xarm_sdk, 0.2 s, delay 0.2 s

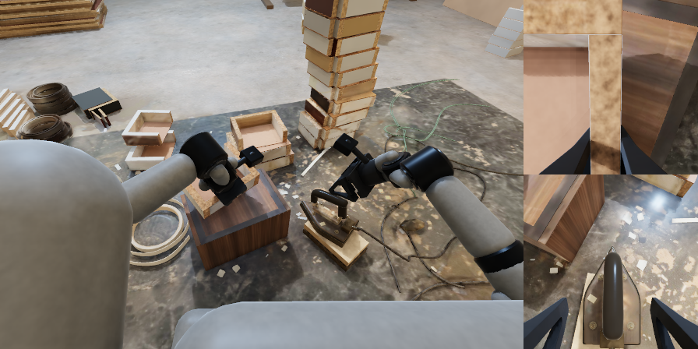R 518 -142 234, 40 47 -79, 77 -64 1, 66. L 498 142 225, 39 -11 -92, -73 -64 -23, 18. Base. Camera 65 61 741, 69 0 -72, 0 -100 -1
right.set_servo_cartesian([518.4, -141.5, 233.6, 179.4, -38.2, 50.5])
right.set_gripper_position(627)
left.set_servo_cartesian([497.9, 142.2, 224.8, -165.8, -19.2, -53.5])
left.set_gripper_position(168)
base.move(0.0, 0.0, 0.0)

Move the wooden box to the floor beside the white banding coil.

right.set_servo_cartesian([518.4, -141.5, 233.7, 179.3, -38.2, 50.4])
right.set_gripper_position(622)
left.set_servo_cartesian([506.9, 200.6, 233.3, -157.3, -23.0, -43.4])
left.set_gripper_position(0)
